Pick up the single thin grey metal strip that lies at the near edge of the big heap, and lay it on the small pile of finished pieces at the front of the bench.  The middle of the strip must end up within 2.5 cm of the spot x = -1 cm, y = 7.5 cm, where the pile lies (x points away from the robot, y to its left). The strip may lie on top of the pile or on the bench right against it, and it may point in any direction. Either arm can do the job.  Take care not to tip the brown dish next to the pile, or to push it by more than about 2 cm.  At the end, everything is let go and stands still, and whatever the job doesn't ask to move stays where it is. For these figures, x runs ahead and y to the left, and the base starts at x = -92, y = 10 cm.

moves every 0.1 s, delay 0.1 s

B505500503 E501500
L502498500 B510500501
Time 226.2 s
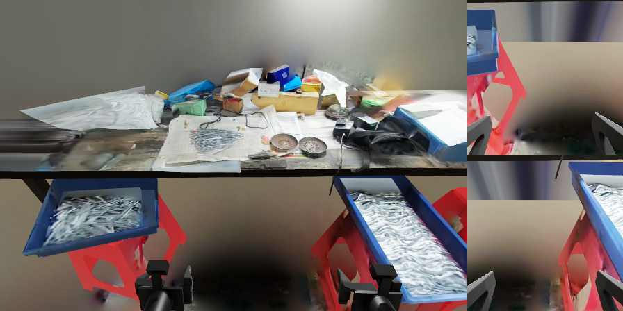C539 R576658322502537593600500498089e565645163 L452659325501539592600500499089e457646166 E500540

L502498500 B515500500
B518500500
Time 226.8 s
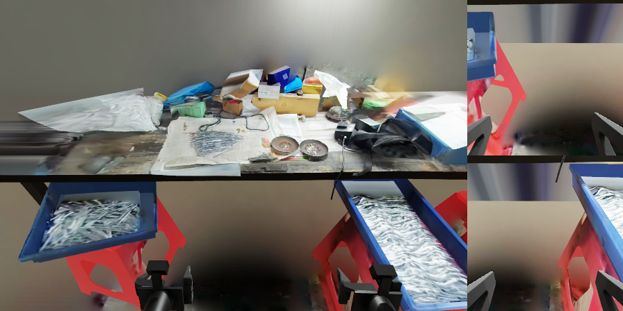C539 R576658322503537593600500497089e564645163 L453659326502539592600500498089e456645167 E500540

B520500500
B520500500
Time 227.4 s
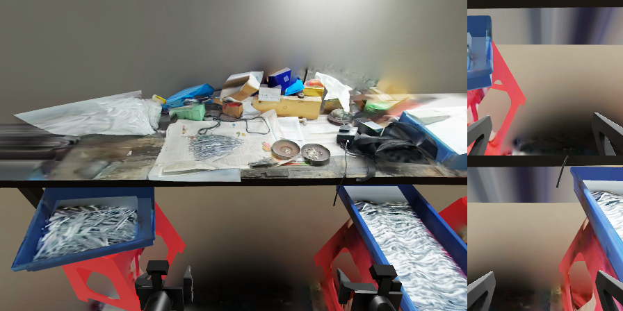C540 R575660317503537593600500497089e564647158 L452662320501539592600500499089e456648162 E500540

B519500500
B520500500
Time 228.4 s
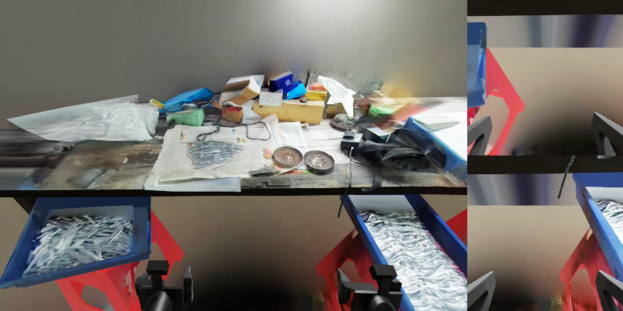C539 R578658320503537593600500497089e566645162 L454659325501539592600500499089e458646166 E500540

B519500500
B520500500
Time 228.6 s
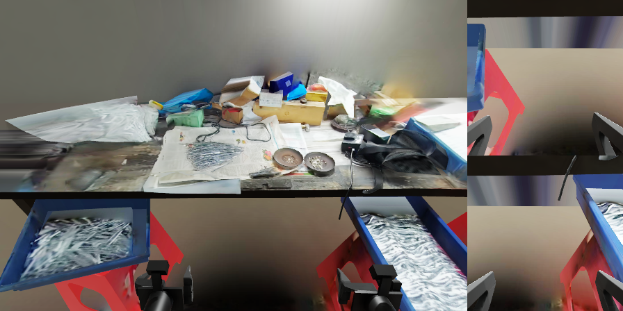C539 R578659321504537593600500496089e565646163 L455660326502539592600500498089e457646168 E500540

B520500500
B520500500
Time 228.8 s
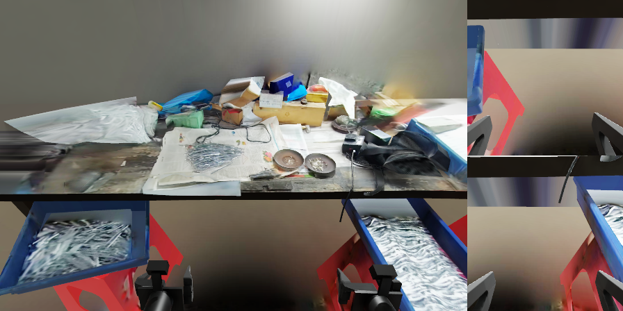C539 R575662320503537593600500497089e564649162 L452663324501539592600500499089e456650165 E500540

B520500500
B520500500
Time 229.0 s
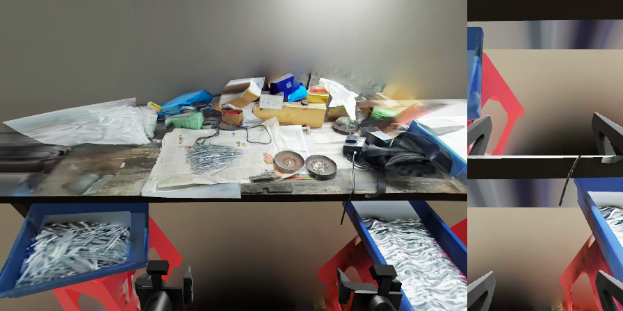C540 R578659319504537593600500496089e565645161 L454660324502539592600500498089e457646165 E500540

B520500500
B520500500
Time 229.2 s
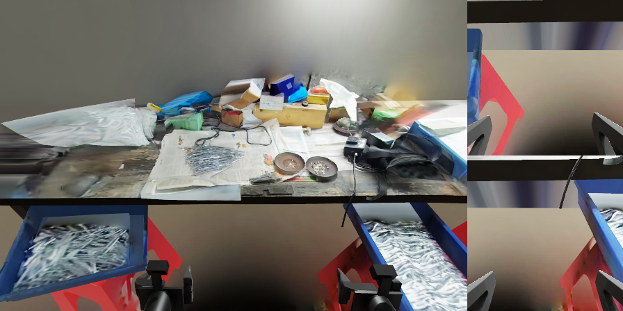C539 R580659322503537593600500497089e569646163 L456660325501539592600500499089e461647167 E500540

B519500500
B519500500
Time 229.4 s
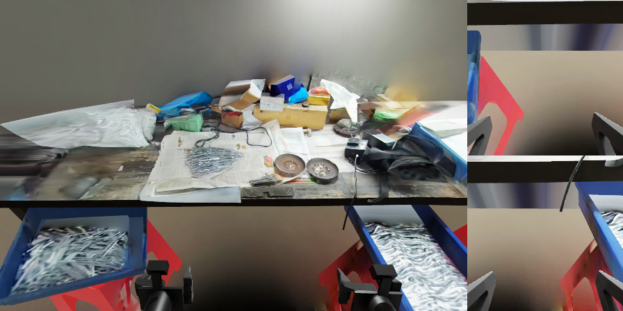C539 R578658320503537593600500497089e565645161 L454659325502539592600500498089e457646166 E500540

B519500500
B520500500
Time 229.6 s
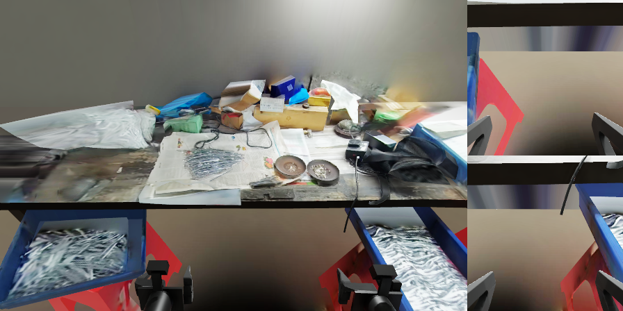C539 R578659323503537593600500497089e566646165 L454660327501539592600500498089e458647169 E500540

B520500500
B520500500
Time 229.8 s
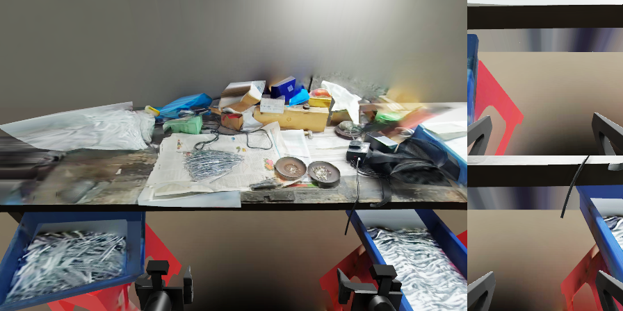C539 R577660323504537593600500496089e564647164 L454661328502539592600500497089e456648169 E500540

B520500500
B520500500
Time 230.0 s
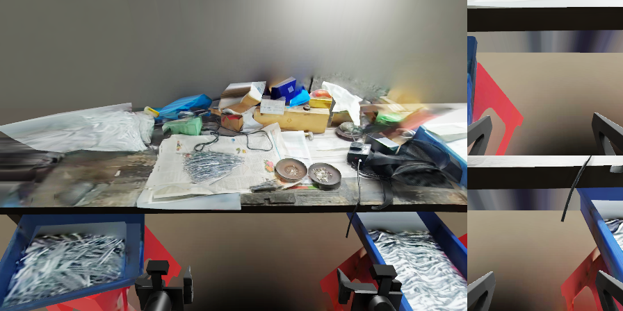C539 R579658320503537593600500497089e568645162 L455659324501539592600500499089e460646165 E500540

B520500500
B520500500
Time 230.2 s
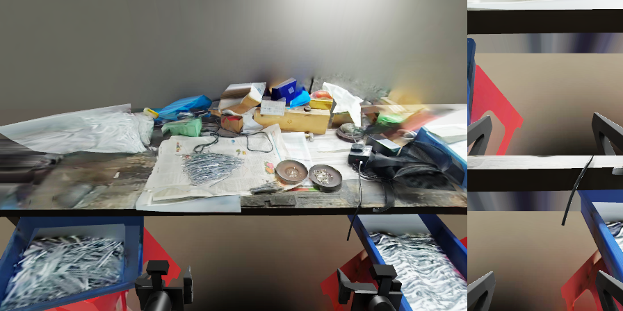C540 R579659321502537593600500498089e568646162 L455660324500539592600500499089e460647165 E500540

B519500500
B519500500
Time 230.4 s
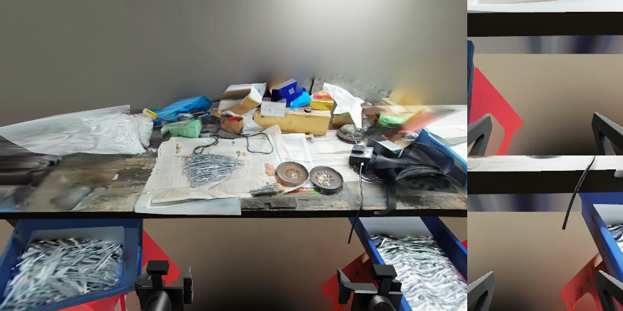C540 R579659322503537593600500497089e567646164 L455660326501539592600500499089e459647167 E500540

B519500500
B520500500
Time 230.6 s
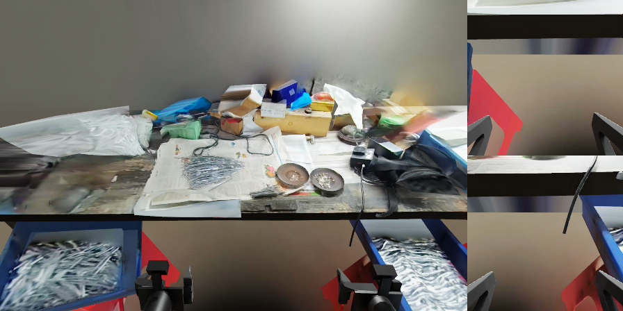C539 R577658320503537593600500497089e566645161 L453660323501539592600500499089e458646164 E500540

B520500500
B520500500
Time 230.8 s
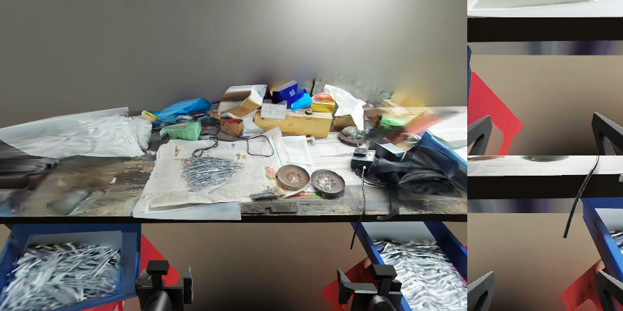C539 R580659321503537593600500496089e567646162 L456660325502539592600500498089e459647167 E500540

B515500500
B510500500
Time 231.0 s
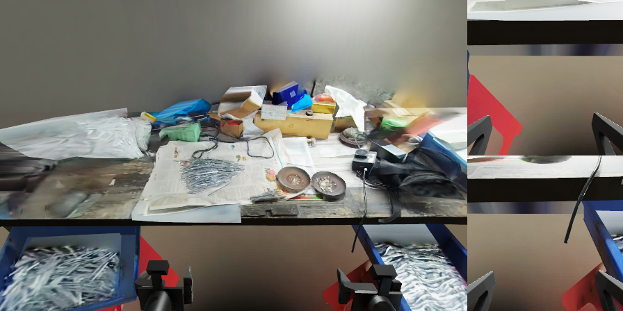C539 R580658319503537593600500497089e568645160 L457659324502539592600500498089e460645165 E500540

B505500500
hold
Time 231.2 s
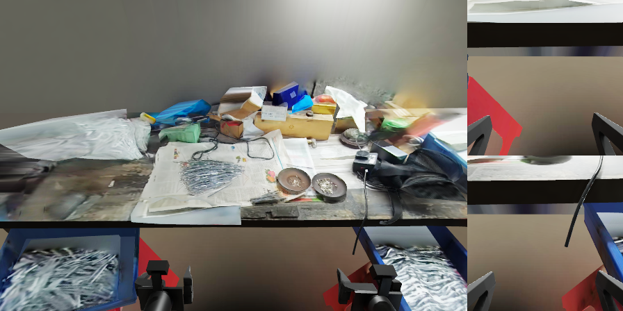C539 R576657321503537593600500497089e565644163 L453658325501539592600500499089e457645166 E500540

hold
hold
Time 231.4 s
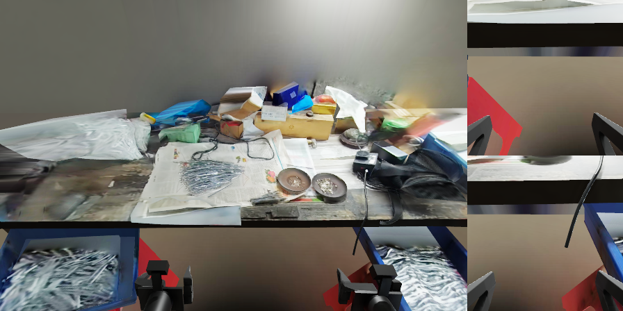C539 R576657321503537593600500497089e565644163 L453658325501539592600500499089e457645166 E500540

R497493503499497493460
R494486505499494485460
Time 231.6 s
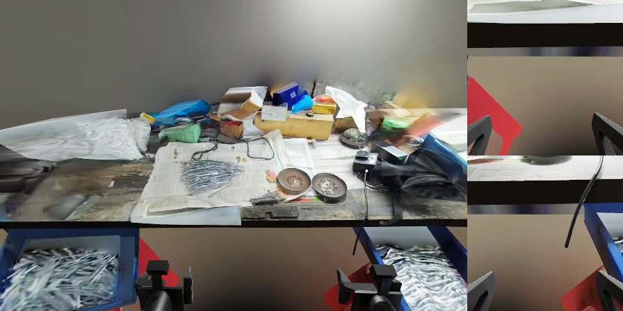C539 R576657321503538593600498497082e566644163 L453658325501539592600500499089e457645166 E500540

R492481508499492481460
R493479510499492481466
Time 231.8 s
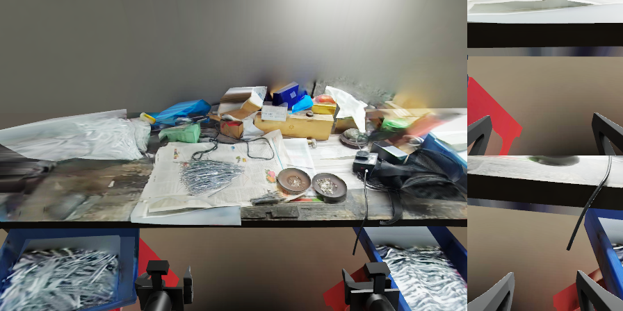C539 R575655322503539592599487502047e571644164 L453658325501539592600500499089e457645166 E500540

R491480511498492481481
R489480512497492481494
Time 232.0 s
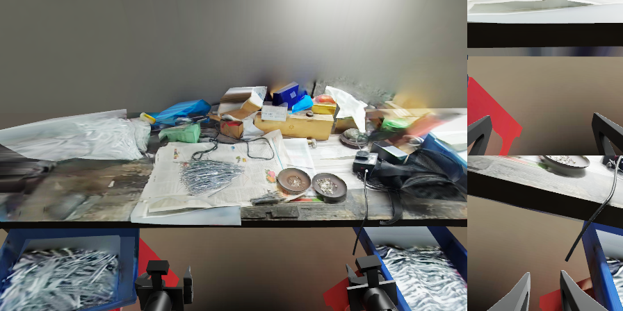C539 R573652323503541591596474508023e578645167 L453658325501539592600500499089e457645166 E500540

R487480513497491482500
R487480513497491482500
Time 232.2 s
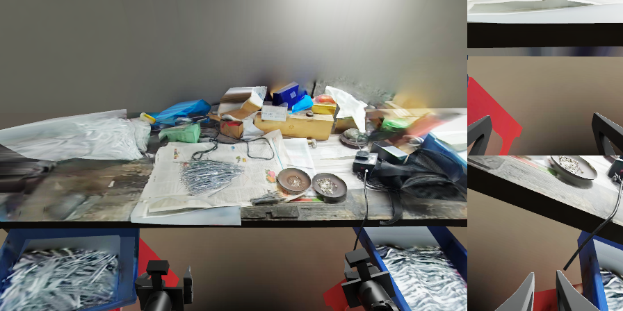C539 R571649325503543590592463514020e586646171 L453658325501539592600500499089e457645166 E500540

R486481514497491482500
R485481515497491482500
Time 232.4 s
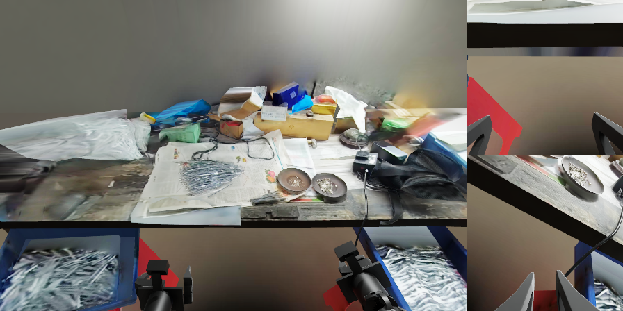C539 R567646327503546589585453522020e594646177 L453658325501539592600500499089e457645166 E500540

R484481517496490483500e533500548
R484480517496490483500e500508540
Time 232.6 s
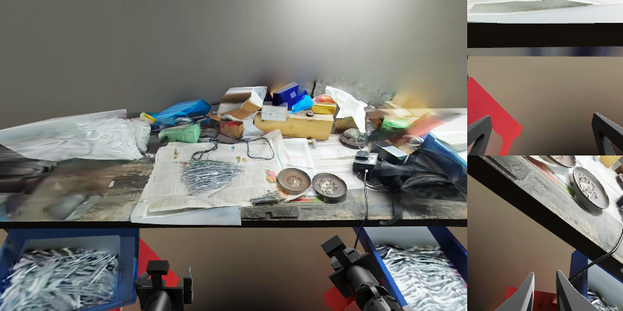C539 R564644330502549587577444530020e601646185 L453658325501539592600500499089e457645166 E500540

R482480518497491483500
R476483517495491484500
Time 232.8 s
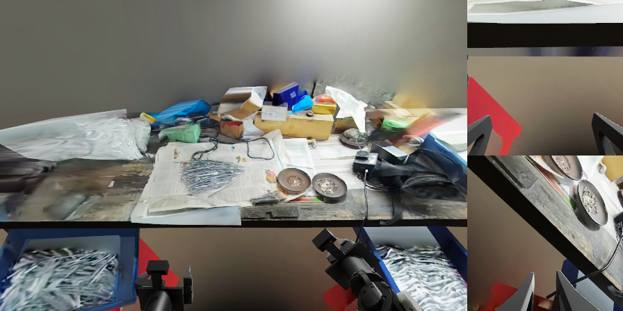C539 R562640333503551586567435536020e603647193 L453658325501539592600500499089e457645166 E500540

R470486518493490485500e475512544
R472483522494490483500e490506554
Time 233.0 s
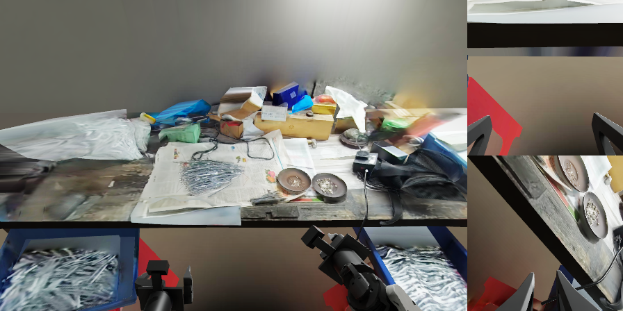C539 R556639334502556583558432544020e598649198 L453658325501539592600500499089e457645166 E500540

R473480525495489484500
R473481525494488484500e509495566
